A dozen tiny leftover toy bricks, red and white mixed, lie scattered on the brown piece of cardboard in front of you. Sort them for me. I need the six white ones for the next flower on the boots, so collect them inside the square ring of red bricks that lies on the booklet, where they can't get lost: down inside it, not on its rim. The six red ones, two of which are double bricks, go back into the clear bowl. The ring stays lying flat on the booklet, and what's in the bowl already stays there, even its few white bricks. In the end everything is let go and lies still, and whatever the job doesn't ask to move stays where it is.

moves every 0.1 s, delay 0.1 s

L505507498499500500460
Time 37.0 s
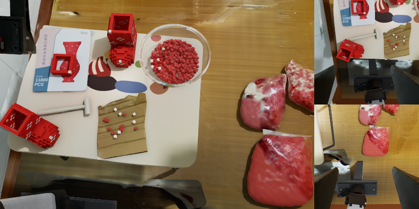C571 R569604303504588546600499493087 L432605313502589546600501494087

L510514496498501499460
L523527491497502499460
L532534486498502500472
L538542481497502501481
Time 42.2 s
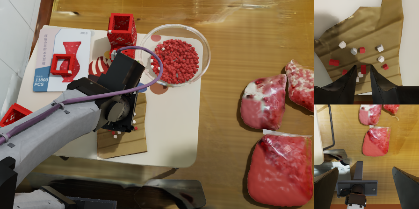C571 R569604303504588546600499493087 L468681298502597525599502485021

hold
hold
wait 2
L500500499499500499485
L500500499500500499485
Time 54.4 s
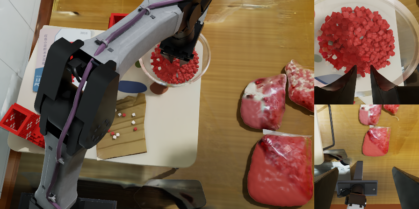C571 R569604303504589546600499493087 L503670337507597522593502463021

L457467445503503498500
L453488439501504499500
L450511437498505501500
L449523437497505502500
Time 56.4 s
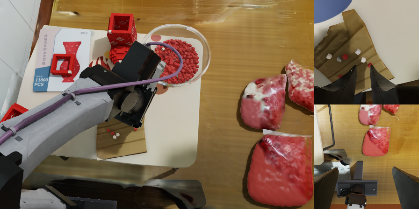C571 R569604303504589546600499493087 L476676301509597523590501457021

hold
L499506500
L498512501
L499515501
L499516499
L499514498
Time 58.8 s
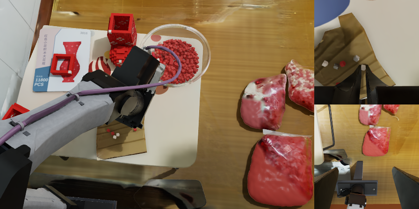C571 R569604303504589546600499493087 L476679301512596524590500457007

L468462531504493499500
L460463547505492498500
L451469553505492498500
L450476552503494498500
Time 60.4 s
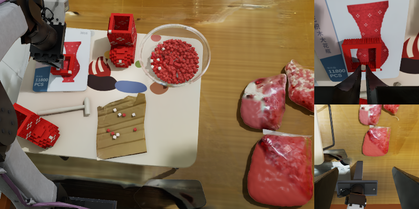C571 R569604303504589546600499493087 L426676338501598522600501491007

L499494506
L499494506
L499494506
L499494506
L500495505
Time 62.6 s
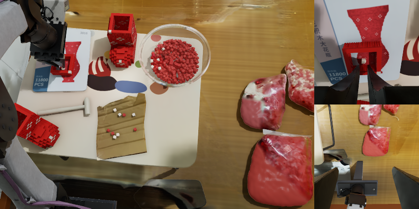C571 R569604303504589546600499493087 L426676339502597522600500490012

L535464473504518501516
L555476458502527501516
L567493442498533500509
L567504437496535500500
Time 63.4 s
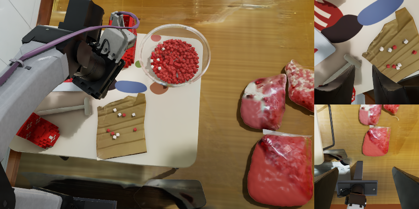C571 R569604303504589546600499493087 L460666313515597521578502437027

L539525440498526501500
L531528452498521501500
L517528469498512501500
L508528479497506502500
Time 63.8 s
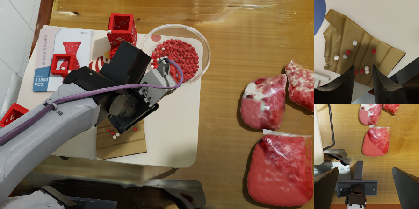C571 R569604303504589546600499493087 L475672298521596517556502417027

L502525488496502502500
L500525490495501503500
L499522490495500503500
L498519490496500503500
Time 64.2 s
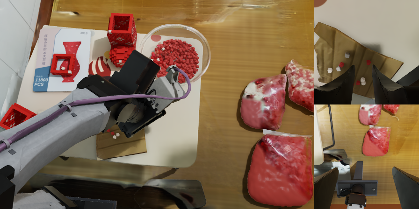C571 R569604303504589546600499493087 L478677298523596517553502415027

L497515488496500503500
L496513487496500503500
L495512487496500503500
L495512487496500503500
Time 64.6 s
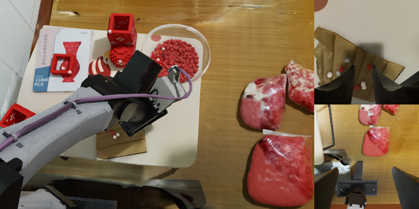C571 R569604303504589546600499493087 L478678299523596517553502415027

L495512487496500503500
L495512487496500503500
L496509489496500502500
L497505494
L499502497
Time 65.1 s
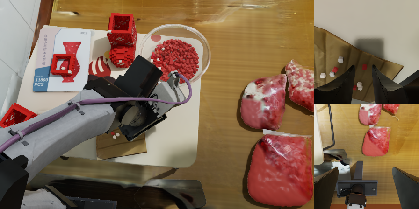C571 R569604303504589546600499493087 L477681296521597514552501415027

L499501498
hold
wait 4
L500500499500500500479
L500500499500500500479
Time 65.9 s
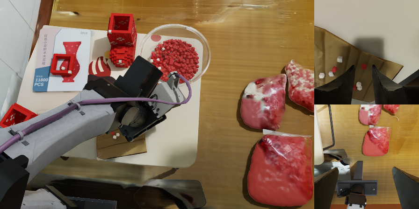C571 R569604303504589546600499493087 L477681295521597513552500415022

L499497501502500500489
L499495503503500500500
L501488506506500498500
L503480509509500496500
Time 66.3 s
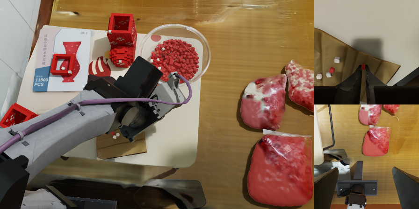C571 R569604303504589546600499493087 L478681295522597512552499415005

L506465516508497497506
L509453523506494498500
L521447547505485498500
L531445569507478497500
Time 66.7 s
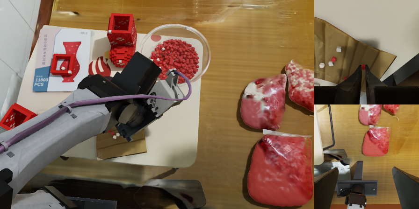C571 R569604303504589546600499493087 L478673296521597513555499416005

L534460579504471498500
L530473580502466500500
L529487581501464501500
L529495581502463501500
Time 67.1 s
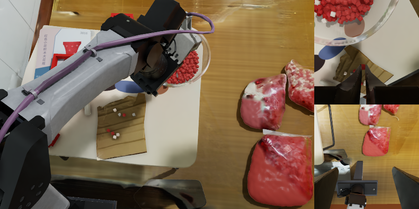C571 R569604303504589546600499493087 L490663318517597517574499432005

L523510570503467501500
L517522559503472501500
L507522538503481501500
L501517525504487500500
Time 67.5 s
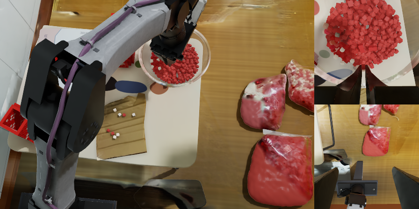C571 R569604303504589546600499493087 L499671336509598518590500456005

L499503518505492499500
L497496514504495500500
L495496510503496501500
L495496510503497501500
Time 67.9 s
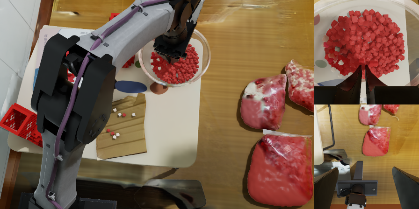C571 R569604303504589546600499493087 L500674339509598520593499462005

L495496510503497501500
L495496510503498501500
L496496510503498501500
L498496508
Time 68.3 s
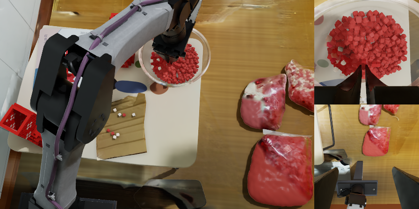C571 R569604303504589546600499493087 L499674340508597521593501464005

L501496506
L502498504
L501499502
hold
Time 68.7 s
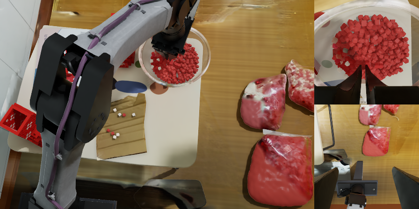C571 R569604303504589546600499493087 L498673341507597523593502464005

hold
hold
L501501500500500500523
L501501500500500500523
L502491502502500498514
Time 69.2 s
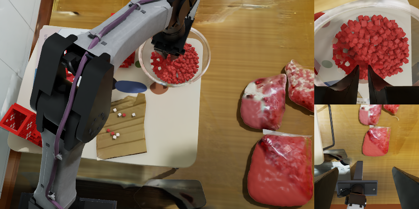C571 R569604303504589546600499493087 L498673342507597523593502464020

L504481505504500497500
L499468497504504497500
L494456489504507497500
L481453467503517498500
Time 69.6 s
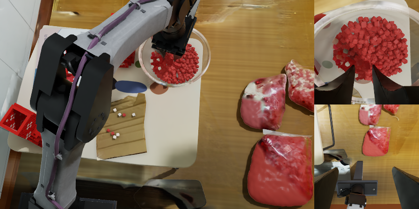C571 R569604303504589546600499493087 L498672342507597523593502464027

L470455448502527498500
L462473433500534499500
L461490428499538500500
L460513426498538500500
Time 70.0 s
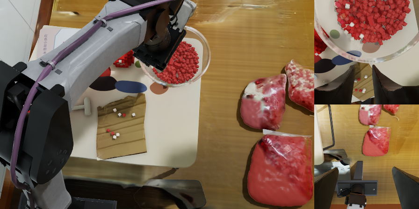C571 R569604303504589546600499493087 L488661326512597523583503445027

L461527426498537500500
L472535444498529499500
L482537462498522498500
L493531480498515498500
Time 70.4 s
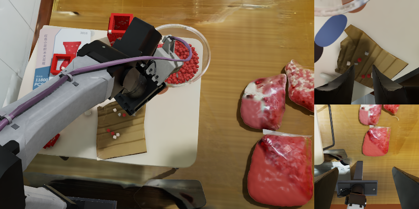C571 R569604303504589546600499493087 L477670307517597517563503422027

L496526485498510498500
L501519493498506498500
L501519493496505499500
L501516492496504500500
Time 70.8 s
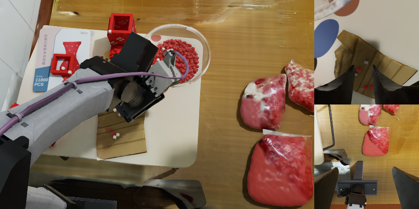C571 R569604303504589546600499493087 L476677306519597517557503418027

L501513492496503499500
L500509491497503499500
L500507490497503499500
L499505489497503499500
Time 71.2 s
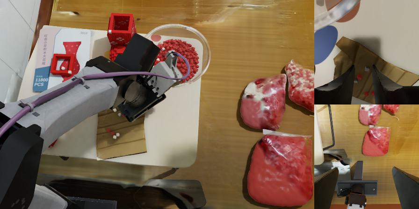C571 R569604303504589546600499493087 L477680307519597517556503417027

L499505489496503499500
L499505489496503499500
L499505489497503499500
L498504489497502499500
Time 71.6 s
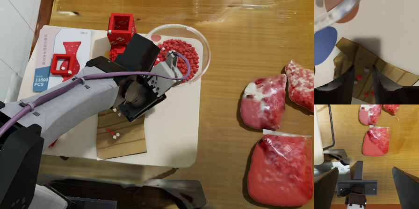C571 R569604303504589546600499493087 L477680307520597516556502417027

L499502493
L500501495
L500501495
L500501495
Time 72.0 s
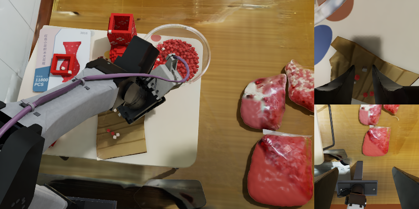C571 R569604303504589546600499493087 L477681306520597515555501416027

L500501496
L499501497
L500500498
hold
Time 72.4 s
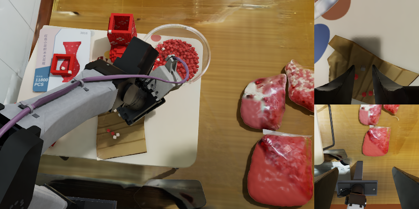C571 R569604303504589546600499493087 L477681305521597514554500416027

hold
hold
L500500500500500501478
L500500500500500501478
L499497502501500500490
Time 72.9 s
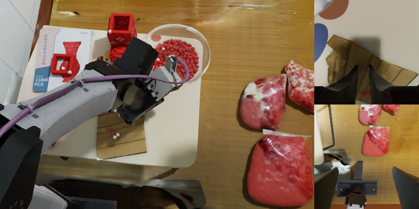C571 R569604303504589546600499493087 L477681304521597513554499416011

L499493505503500500500
L501486507506500498500
L504478510509500496500
L496467516508502497505
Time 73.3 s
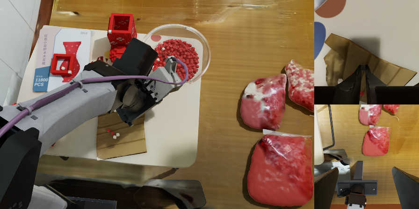C571 R569604303504589546600499493087 L477680304522597513554499416006

L488460522507503498500
L472461537506508499500
L463461552508513497500
L454468558509517497500
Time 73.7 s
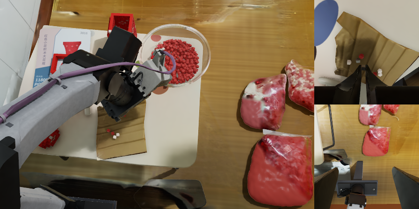C571 R569604303504589546600499493087 L468673306521597511554497416006

L451478557507520499500
L449487554505523500500
L448491555506524500500
L446494556507524500500
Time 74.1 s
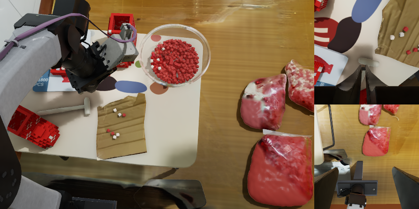C571 R569604303504589546600499493087 L450668319524597507544495411006

L445497556507523500500
L451504551506521500500
L456509546506520501500
L473511534506515501500
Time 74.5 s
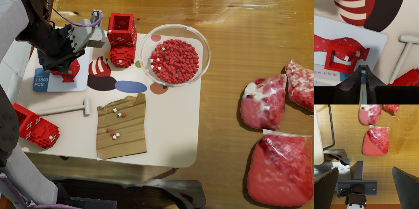C571 R569604303504589546600499493087 L432671332526597502529494405006

L485511525506511501500
L493504519506507501500
L496499517506505501500
L496497515505503500500
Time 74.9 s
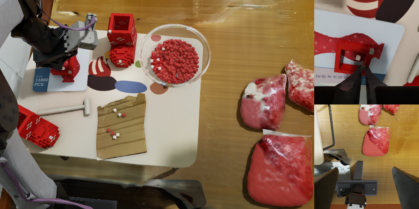C571 R569604303504589546600499493087 L428675335526597500520494402006

L496496514504502500500
L496496513504502500500
L496496514504501501500
L497496511504501501500
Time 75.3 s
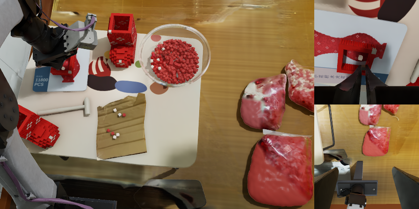C571 R569604303504589546600499493087 L427675337526596501518496402006

L498497508
L499499504
L499499503
hold
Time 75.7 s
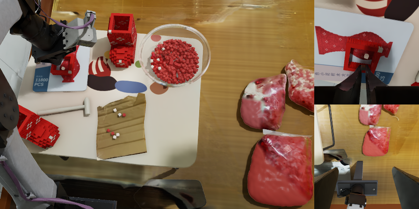C571 R569604303504589546600499493087 L427674339526597503518498402006

hold
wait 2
L499505500498500500500
L498510500497500499500
L499512499496500499500
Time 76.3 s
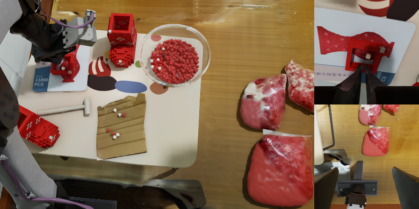C571 R569604303504589546600499493087 L427675340526597503518498402006

L499510497496500499500
L500505498498500500514
L501501498499500500506
L500488502503500500500
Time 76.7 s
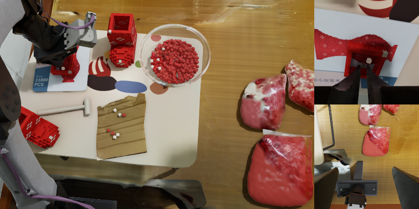C571 R569604303504589546600499493087 L426678340526596500518495402013

L500475505507500501500
L508465498507502501500
L516454491506504501500
L536458472504509501507
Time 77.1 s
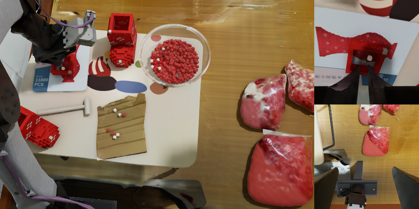C571 R569604303504589546600499493087 L426675340526597502518497402013

L555469458503514501507
L567485444500517500500
L567495440499516500500
L564504440498515500500
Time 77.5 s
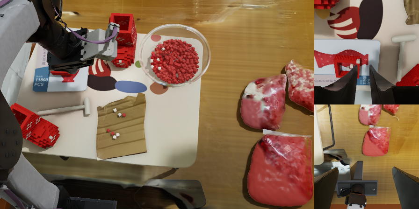C571 R569604303504589546600499493087 L444666328526597501500501400019

L563508439498514500500
L556515443498512501500
L549520447498509501500
L529522461497504501500
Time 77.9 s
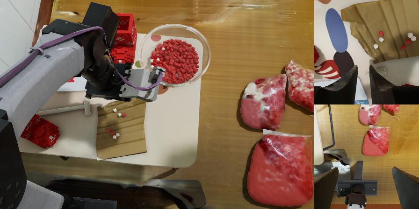C571 R569604303504589546600499493087 L466670312526596495479501402019

L512521472497500501500
L501513484498497501500
L499507486498498501500
L499504487
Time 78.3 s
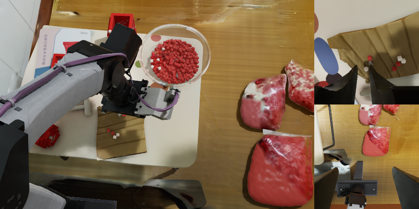C571 R569604303504589546600499493087 L471675306526596494477501403019

L498503487
L498503488
L499502488
L499500491
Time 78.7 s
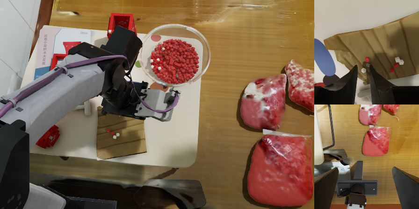C571 R569604303504589546600499493087 L471676305525597493477499403019

L500498496
L500498498
L500499499
hold
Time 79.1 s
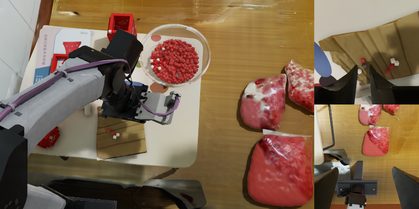C571 R569604303504589546600499493087 L471676303525597493478499403019

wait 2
L499506502500498501500
L499512504500496501500
L499515503500496501500
L498518500498497502500
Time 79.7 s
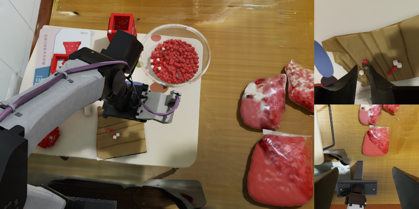C571 R569604303504589546600499493087 L472677305526596496479501402019

L497516497497499502500
L496513497496499502500
L497509498497500502500
L498508499497500502500
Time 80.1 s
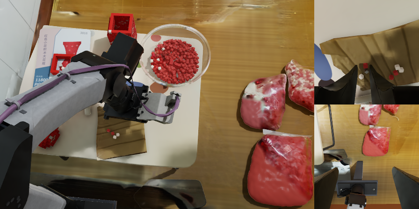C571 R569604303504589546600499493087 L472679304526596496481501402019

L498507499498500502500
L498507499
L498505500
L499503500
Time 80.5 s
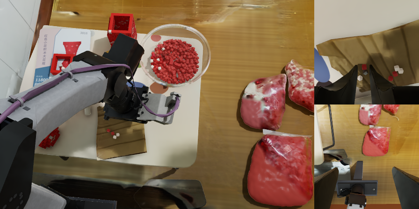C571 R569604303504589546600499493087 L471680304525597495481499402019

hold
hold
hold
L500500501500500500487
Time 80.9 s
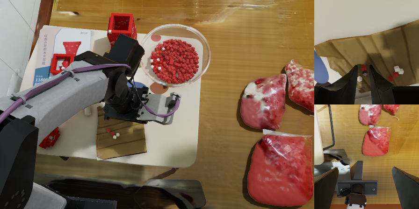C571 R569604303504589546600499493087 L471681304525597494481499402019

L500500501500500500487
L501496502501500499494
L501494503502500498500
L503486506505500497500
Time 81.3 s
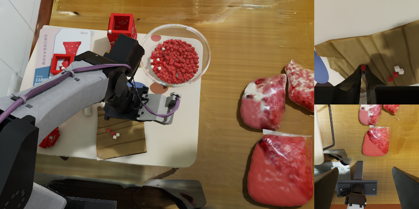C571 R569604303504589546600499493087 L471681304524597494481499402006

L504479508508500496500
L507464512507497496505
L510454514505495497500
L522450527504487497500
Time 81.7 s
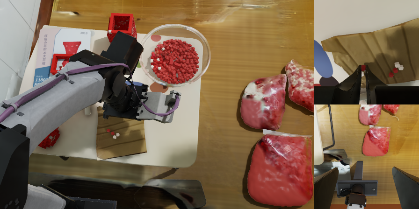C571 R569604303504589546600499493087 L471676305525597496482501402006

L533450538505481496500
L540461544502474497500
L540476543498469499500
L540488542496466500500
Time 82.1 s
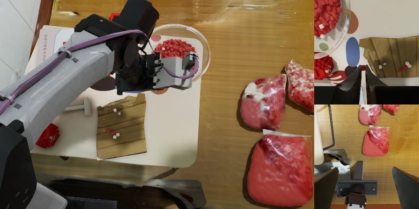C571 R569604303504589546600499493087 L482663317528596505499505400006

L540492543496464500500
L539499543497464500500
L539505543498464500500
L532516535498468501500
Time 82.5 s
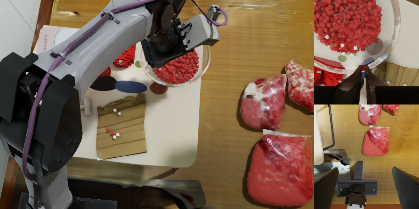C571 R569604303504589546600499493087 L495663332524597509531501405006

L527524529498472501500
L516523518499481501500
L509517511501488500500
L505504507502494499500
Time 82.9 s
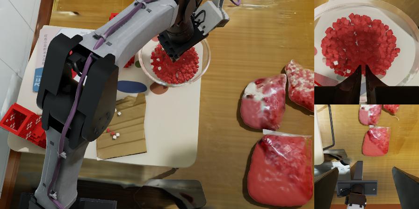C571 R569604303504589546600499493087 L502673340520597511553499416006

L503498504502497499500
L501498501
L501499501
hold
